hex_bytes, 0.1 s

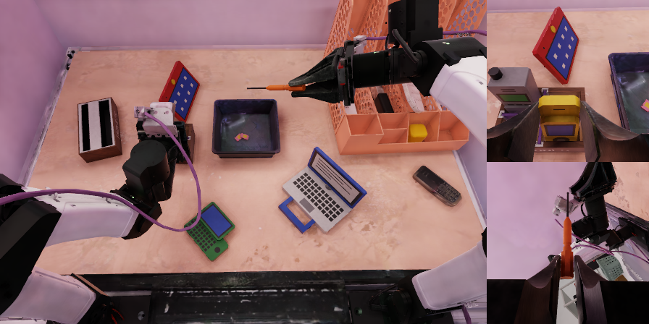R 100 404 373, -91 38 19, 26 85 -45, 13. L -165 583 401, -3 15 99, 100 2 2, 44. Camera 701, 0 88 48, 100 0 0

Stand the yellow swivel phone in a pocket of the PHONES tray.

800800800800800800FFF7EF80880A8037F580BFFF
